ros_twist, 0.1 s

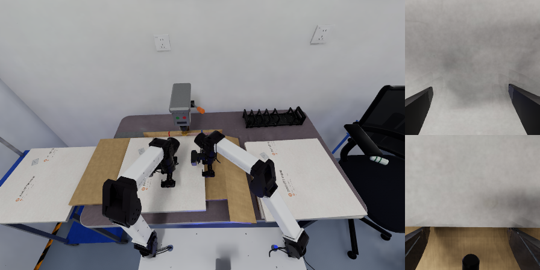R 343 58 78, -2 18 -98, 100 3 -1, 87. L 279 225 109, -2 1 -100, 100 4 -2, 87. Camera -119 55 863, 67 2 -75, 0 -100 -3

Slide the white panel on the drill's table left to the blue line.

right_twist: {linear: {x: -0.004, y: -0.004, z: -0.002}, angular: {x: 0.00, y: 0.00, z: 0.00}}
right_gripper: {position: 0.087}
left_twist: {linear: {x: 0.000, y: 0.000, z: 0.000}, angular: {x: 0.00, y: 0.00, z: 0.00}}
left_gripper: {position: 0.088}
